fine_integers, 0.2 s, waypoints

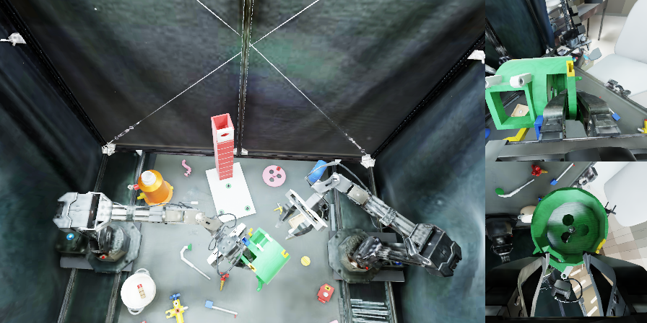R 12 -145 326, -61 62 -49, -79 -55 28, 40. L -84 -48 272, -56 -71 -43, -74 66 -14, 10. Camera -207 7 1226, 44 -2 -90, 4 -100 4
1154,-14506,32639,-21383,13535,14338,3998,-8414,-4832,27164,7631,-19378,6665,999

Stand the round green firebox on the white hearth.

349,-14549,33067,-20243,15448,16229,3958,-8317,-4825,27357,7861,-19186,6660,0
